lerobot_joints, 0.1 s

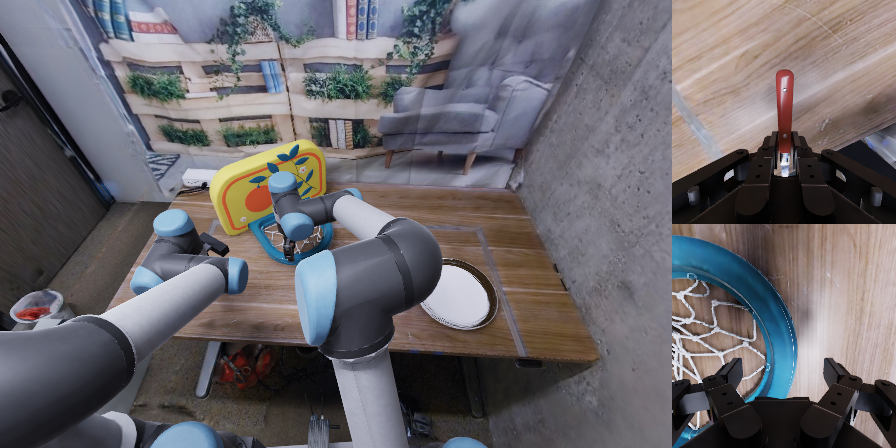R joints -156 -52 82 -119 -90 113, 588 154 79, 0 0 -100, -100 0 0, 79. L joints -182 -90 130 -130 -90 27, 404 367 107, 0 0 -100, -49 -87 0, 13. Camera -54 -15 907, 68 3 -73, 5 -100 0
{"right_j1.pos": -156.4, "right_j2.pos": -52.4, "right_j3.pos": 81.6, "right_j4.pos": -118.9, "right_j5.pos": -89.9, "right_j6.pos": 113.5, "right_grip.pos": 93, "left_j1.pos": -182.1, "left_j2.pos": -90.2, "left_j3.pos": 130.0, "left_j4.pos": -129.8, "left_j5.pos": -90.3, "left_j6.pos": 27.2, "left_grip.pos": 15}

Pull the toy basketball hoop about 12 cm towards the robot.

{"right_j1.pos": -156.0, "right_j2.pos": -50.7, "right_j3.pos": 81.3, "right_j4.pos": -120.2, "right_j5.pos": -89.9, "right_j6.pos": 115.3, "right_grip.pos": 82, "left_j1.pos": -182.1, "left_j2.pos": -90.2, "left_j3.pos": 130.0, "left_j4.pos": -129.8, "left_j5.pos": -90.3, "left_j6.pos": 27.2, "left_grip.pos": 0}
